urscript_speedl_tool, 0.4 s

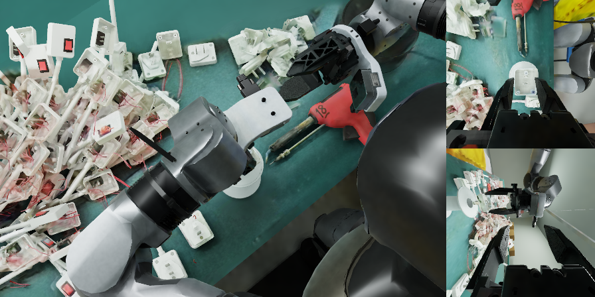R 76 591 293, -79 -17 -59, 15 -99 8, 57. L 21 660 223, 27 95 16, 54 -1 -84, 34. Camera 770, -1 94 33, 100 1 0

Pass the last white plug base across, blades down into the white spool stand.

speedl(in_tool([0.000, 0.000, 0.000, 0.00, 0.00, 0.00]), a=5) # right
rq_move(77) # right
speedl(in_tool([-0.006, -0.001, 0.016, 0.01, 0.01, 0.00]), a=5) # left
rq_move(167) # left
